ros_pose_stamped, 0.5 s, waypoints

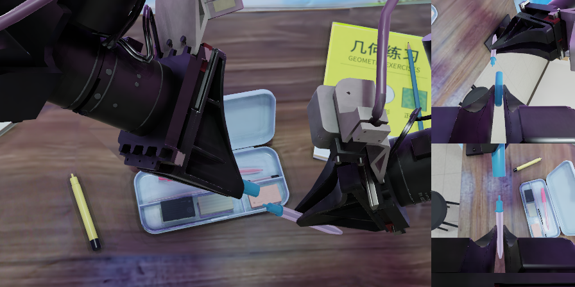R 139 -109 223, -6 85 -53, 99 -1 -14, 8. L 152 -30 288, -8 -80 -59, -39 -52 76, 11. Camera 1 11 699, 41 -7 -91, -4 -100 6
right_pose: {position: {x: 0.1394, y: -0.1094, z: 0.2229}, orientation: {x: -0.644, y: -0.590, z: -0.301, w: 0.382}}
right_gripper: {position: 0.0082}
left_pose: {position: {x: 0.1516, y: -0.0300, z: 0.2877}, orientation: {x: 0.871, y: -0.196, z: 0.052, w: 0.447}}
left_gripper: {position: 0.0111}

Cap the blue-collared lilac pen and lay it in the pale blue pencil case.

right_pose: {position: {x: 0.1393, y: -0.1097, z: 0.2226}, orientation: {x: -0.646, y: -0.590, z: -0.298, w: 0.382}}
right_gripper: {position: 0.0000}
left_pose: {position: {x: 0.1509, y: -0.0297, z: 0.2707}, orientation: {x: 0.882, y: -0.185, z: 0.036, w: 0.432}}
left_gripper: {position: 0.0000}
